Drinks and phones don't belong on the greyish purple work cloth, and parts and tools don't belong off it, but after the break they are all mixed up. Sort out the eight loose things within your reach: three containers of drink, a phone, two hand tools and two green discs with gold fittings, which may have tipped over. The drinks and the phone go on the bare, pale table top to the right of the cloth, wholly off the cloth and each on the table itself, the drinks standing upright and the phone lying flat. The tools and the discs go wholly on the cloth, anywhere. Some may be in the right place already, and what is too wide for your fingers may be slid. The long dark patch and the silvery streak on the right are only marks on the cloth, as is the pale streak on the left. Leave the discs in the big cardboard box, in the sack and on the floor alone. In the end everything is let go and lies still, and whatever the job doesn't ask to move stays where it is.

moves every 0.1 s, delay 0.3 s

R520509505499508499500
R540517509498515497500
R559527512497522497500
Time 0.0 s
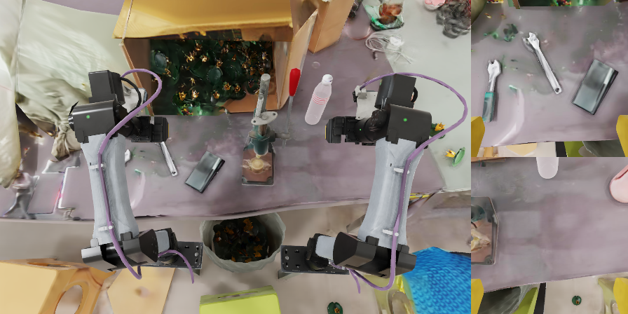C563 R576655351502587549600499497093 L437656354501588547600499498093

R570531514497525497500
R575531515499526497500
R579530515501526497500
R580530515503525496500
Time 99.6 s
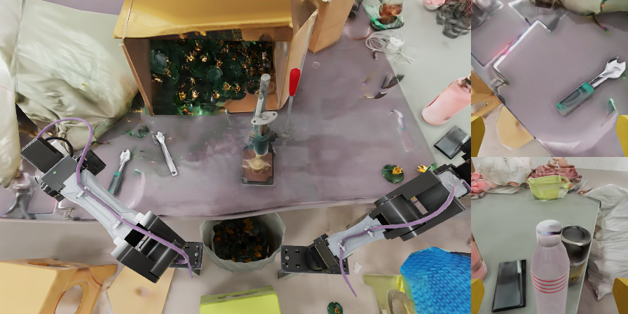C563 R690674345588517545545501411092 L385682334459583538568500573093

hold
hold
hold
hold
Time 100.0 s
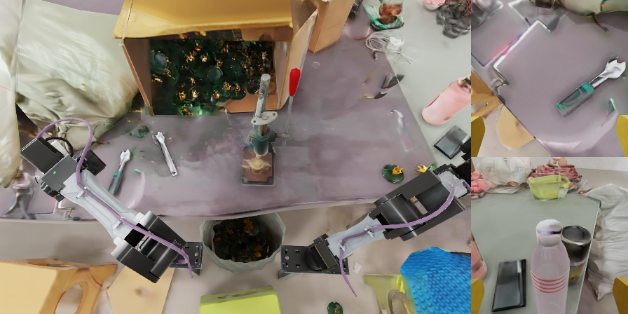C563 R690674345588517545545501411092 L385682334459583538568500573093

done
